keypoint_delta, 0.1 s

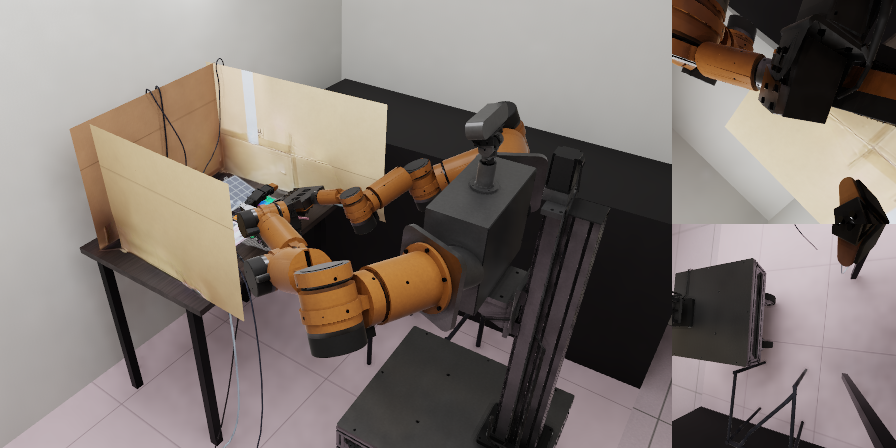R -150 1233 1736, 10 94 -31, 24 -33 -91, 150, tips -94 -45 167, -184 -207 115, -161 -230 108, -37 -90 43, -19 -109 35. L -212 1109 1765, 49 -33 81, 9 94 33, 151, tips -95 47 167, -184 208 114, -160 229 103, -37 91 41, -19 109 34. Base. Camera 1267, 0 56 83, 100 0 0

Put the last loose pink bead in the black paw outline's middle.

R500500500t500500500i500500500m500500500r500500500l500500500 L500500500500500500500500500t500499500i500500500m500500500r500500500l500500500 B493493510
